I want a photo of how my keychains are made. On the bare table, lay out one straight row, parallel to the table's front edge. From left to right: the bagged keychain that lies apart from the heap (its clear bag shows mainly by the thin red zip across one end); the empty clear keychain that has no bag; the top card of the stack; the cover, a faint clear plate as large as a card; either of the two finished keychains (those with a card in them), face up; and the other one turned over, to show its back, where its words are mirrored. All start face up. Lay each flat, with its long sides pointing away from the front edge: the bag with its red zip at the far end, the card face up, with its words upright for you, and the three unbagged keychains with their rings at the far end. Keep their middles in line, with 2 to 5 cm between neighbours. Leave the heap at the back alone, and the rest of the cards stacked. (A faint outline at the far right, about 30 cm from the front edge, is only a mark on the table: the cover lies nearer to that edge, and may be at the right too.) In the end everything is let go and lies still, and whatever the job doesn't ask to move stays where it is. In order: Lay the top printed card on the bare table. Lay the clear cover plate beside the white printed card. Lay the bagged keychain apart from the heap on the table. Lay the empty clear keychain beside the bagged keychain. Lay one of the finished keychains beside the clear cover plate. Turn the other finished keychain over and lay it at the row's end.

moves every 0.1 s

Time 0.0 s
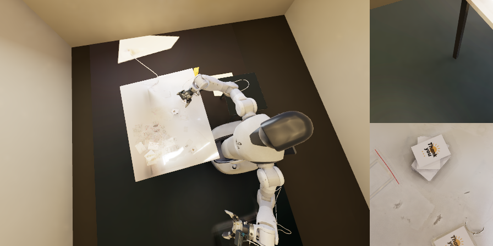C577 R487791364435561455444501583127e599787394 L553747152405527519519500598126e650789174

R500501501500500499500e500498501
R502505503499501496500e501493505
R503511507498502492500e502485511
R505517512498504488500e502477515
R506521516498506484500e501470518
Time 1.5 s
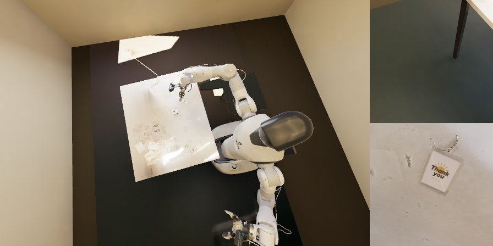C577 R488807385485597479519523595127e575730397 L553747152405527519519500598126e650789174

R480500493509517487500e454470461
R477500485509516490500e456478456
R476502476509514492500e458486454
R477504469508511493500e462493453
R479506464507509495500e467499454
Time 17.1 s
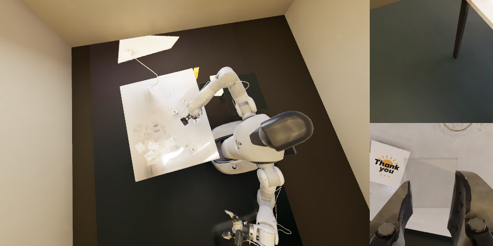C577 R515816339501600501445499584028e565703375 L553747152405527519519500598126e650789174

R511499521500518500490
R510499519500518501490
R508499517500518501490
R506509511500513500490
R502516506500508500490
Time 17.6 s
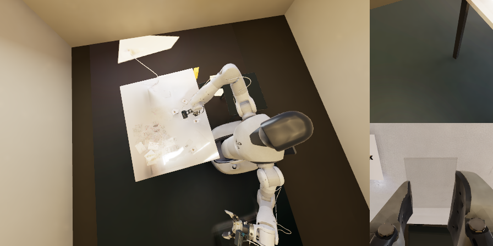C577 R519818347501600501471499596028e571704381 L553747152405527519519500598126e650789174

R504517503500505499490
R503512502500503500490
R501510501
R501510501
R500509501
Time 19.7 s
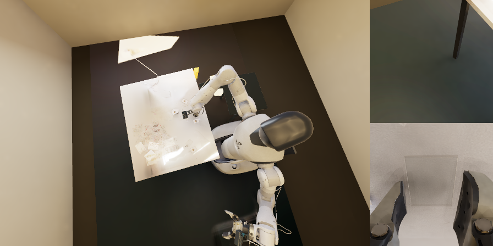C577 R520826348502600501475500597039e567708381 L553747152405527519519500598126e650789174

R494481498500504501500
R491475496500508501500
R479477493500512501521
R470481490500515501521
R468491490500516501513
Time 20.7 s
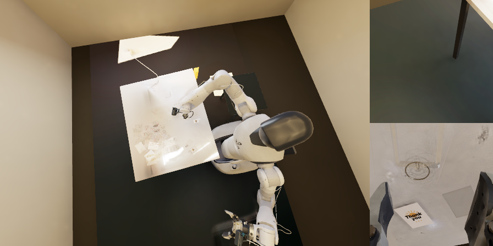C577 R500816342502600500519499598060e558710372 L553747152405527519519500598126e650789174

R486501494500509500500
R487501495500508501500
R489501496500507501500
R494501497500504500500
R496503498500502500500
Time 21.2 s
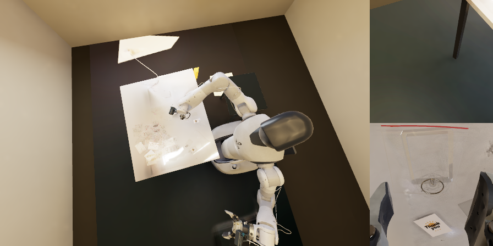C577 R495816340501600500531500595060e555712370 L553747152405527519519500598126e650789174

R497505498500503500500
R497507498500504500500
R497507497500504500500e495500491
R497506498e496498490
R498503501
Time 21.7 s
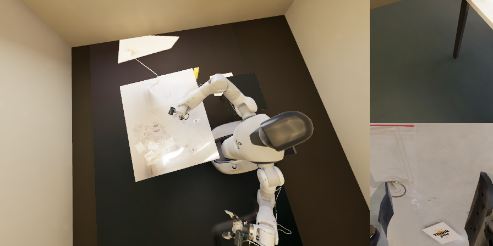C577 R493819340501600500536500593060e553713367 L553747152405527519519500598126e650789174

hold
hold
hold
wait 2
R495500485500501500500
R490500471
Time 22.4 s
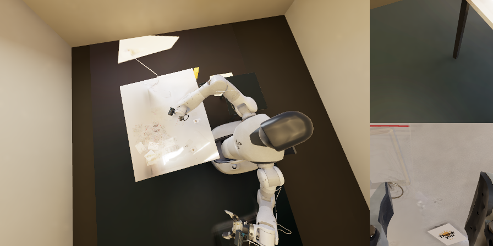C577 R493819338501600500537499593060e553713366 L553747152405527519519500598126e650789174

R492500476
R492503480500501500500
R491506477e489503476
R494512482e491504479
R498517497
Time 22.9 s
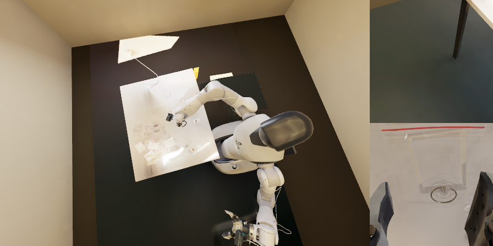C577 R488822326501600500537500593060e547715355 L553747152405527519519500598126e650789174

R501516503
R501511501
R500507500
R500505500e499499494
R500502500500501500470e499497494
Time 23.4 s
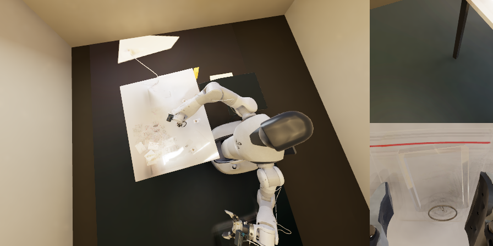C577 R489827326501600500538500593054e546717354 L553747152405527519519500598126e650789174

R499500502501501500470
R500500501500500500482
R500500500500500500484
R501500500500500500484
R501500501500500500484
R501495500
R500490500
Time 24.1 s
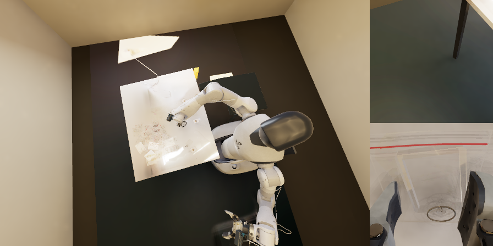C577 R489826326501600500538500592047e546716354 L553747152405527519519500598126e650789174

R499478500
R499470500
R498479500
R499493500
Re500497496
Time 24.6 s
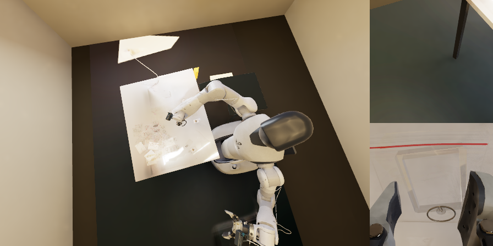C577 R489818326501600500538500592047e549712354 L553747152405527519519500598126e650789174

Re500497496
hold
hold
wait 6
R506496496500497500490
R511492491500494500490
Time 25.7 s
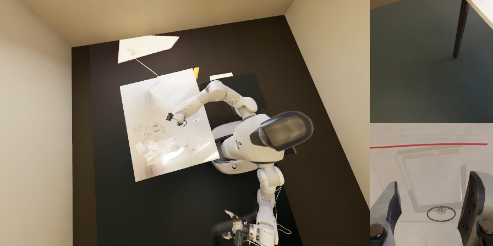C577 R490817325501600500536499593047e549710353 L553747152405527519519500598126e650789174

R520493484500491500490
R527497479500490500490
R529499478500490500490
R529499477500490500490
R530499477499489500490e507487492
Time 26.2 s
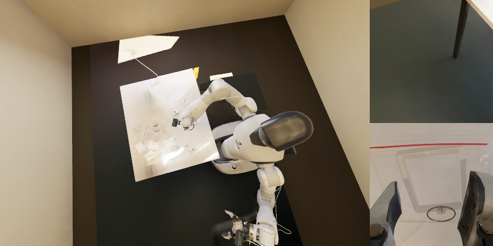C577 R503816315501600500519500598047e553704352 L553747152405527519519500598126e650789174

R530499477499489499490e507488491
R529500480501490499490
R529500478500490500490
R530499478500490500490
R530499478500490500490
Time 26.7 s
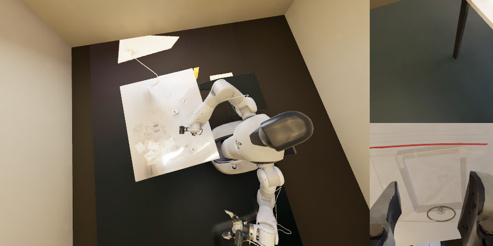C577 R518816304501600500501499600047e556700349 L553747152405527519519500598126e650789174

R530500478500490500490
R529500479500490499490
R529499478500489499490
R528499479500488500490
R521499485500490500490
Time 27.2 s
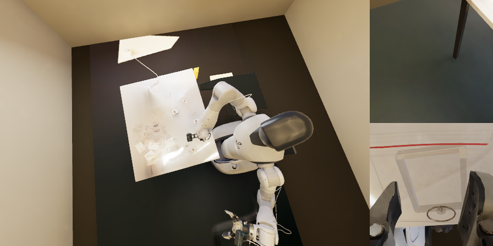C577 R532816294501600501483499599047e557697344 L553747152405527519519500598126e650789174

R512508491500493500490
R507515494500495500490
R508517495500496499490
R507513496500497500490
R504511498
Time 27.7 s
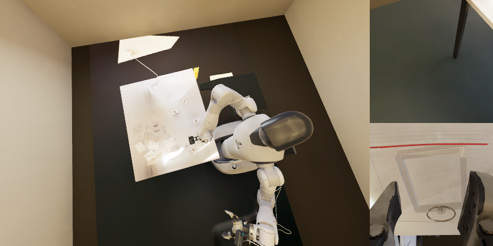C577 R534821291500600501476499597047e555699341 L553747152405527519519500598126e650789174

R503509499
R501509499
R500508500
R500507500
R500506500
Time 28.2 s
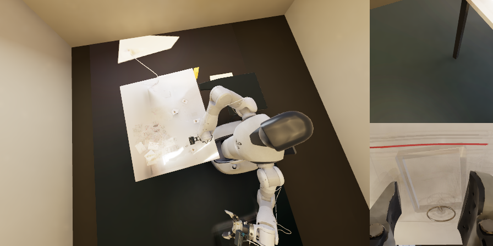C577 R535825291500600501475499597047e553702340 L553747152405527519519500598126e650789174

R500507500
R499505500500500499514
R500502500500500499513
R499501500500500500509
R500501500
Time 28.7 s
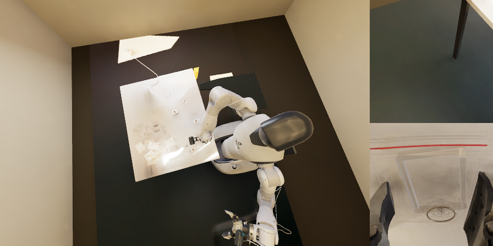C577 R535827291501600501475499597058e552702339 L553747152405527519519500598126e650789174

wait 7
R500495500
R500490500
R495480497500496500500
R491474495500493500500
R478475490499488502492
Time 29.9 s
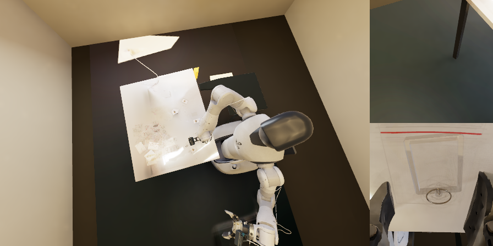C577 R533820290502600502467499594057e555700339 L553747152405527519519500598126e650789174

R469480487499484502492
R479489491499491501495
R479496492500491501500
R474500490500485500500
R468499487500484500500
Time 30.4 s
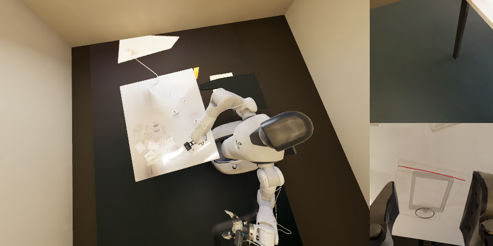C577 R521816284501600501444500583051e554700334 L553747152405527519519500598126e650789174

R472500489500487500500
R480500492500491501500
R484502494500491500500
R486503494500491500500
R487503495500492500500
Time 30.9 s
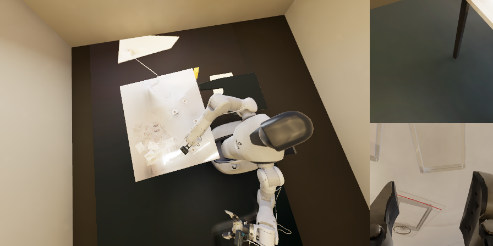C577 R511817280501600501429500570051e551705328 L553747152405527519519500598126e650789174

R490502496500493500500
R493501498500497500500
R496503499500498500500
R497504499500496500500
R497505499500496500500
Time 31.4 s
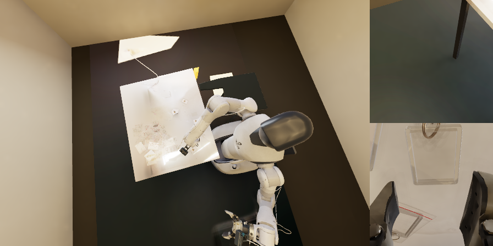C577 R509819279501600501424500564051e550707327 L553747152405527519519500598126e650789174

R496506499500497500500
R496505499500497500500
R497502499
hold
hold
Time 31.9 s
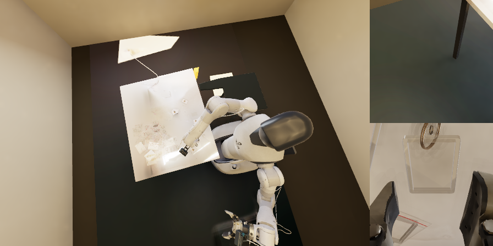C577 R508820279501600501421500562051e549709326 L553747152405527519519500598126e650789174

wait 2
R500508500
R501516501500501501500
R502516501
R502511501
R501507501
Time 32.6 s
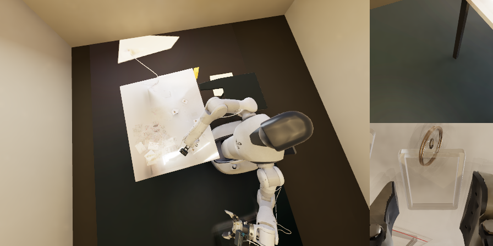C577 R508826279500600501422499562051e548712325 L553747152405527519519500598126e650789174

R500505501
R500502500500500500476
R500501500500500500476
R500501500500500500485
R500501500500500500485
R500501500500501500485
R500496500
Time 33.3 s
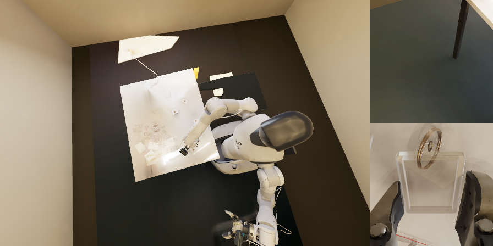C577 R508827279500600501422499563042e548712325 L553747152405527519519500598126e650789174

R500491500
R500478500
R500469499
R499478498
R499492499
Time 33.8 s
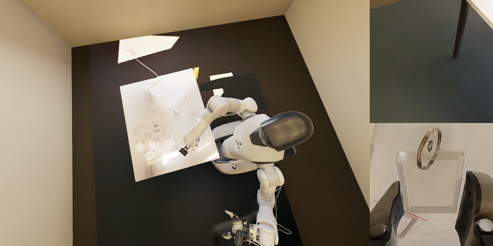C577 R508818279500600502422499563042e550707327 L553747152405527519519500598126e650789174

hold
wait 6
R504495504500503500490
R507491509500507500490
R512494520500511500490
R517498527500513500490
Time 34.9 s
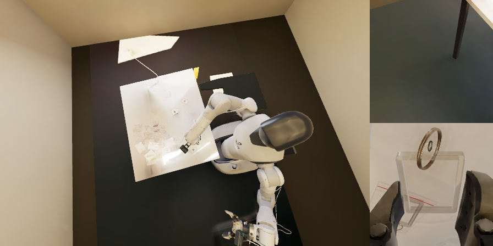C577 R512816285501600501431500572042e552703331 L553747152405527519519500598126e650789174

R516500525500510500490
R516500525500510500490
R519500529500513500490
R516500526501511500490
R516500525501511500490
